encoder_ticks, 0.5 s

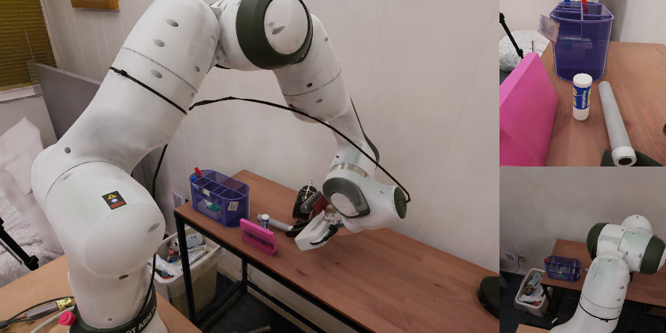R joints -8 38 -17 -118 63 112 -117, 486 -47 21, 0 79 -62, 100 0 0, 20. Camera -136 -374 616, 69 54 -48, 62 -79 0
1962,2478,1859,706,2769,3318,721,20

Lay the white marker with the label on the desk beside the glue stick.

1960,2473,1857,706,2764,3315,724,35
